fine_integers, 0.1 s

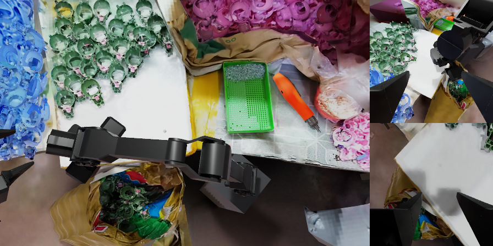R 148 18 99, 21 25 -95, 74 -68 -2, 59. L 134 137 292, 36 -69 -63, -88 -47 1, 86. Camera -26 -215 905, 26 -4 -96, -15 -99 0
14840,1829,9882,-27138,-11867,-4402,5872,13446,13741,29159,21326,-12773,10100,8600

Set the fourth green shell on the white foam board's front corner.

22113,2660,9949,-28643,-8850,-5155,5840,13460,13727,29150,21322,-12758,10112,8600
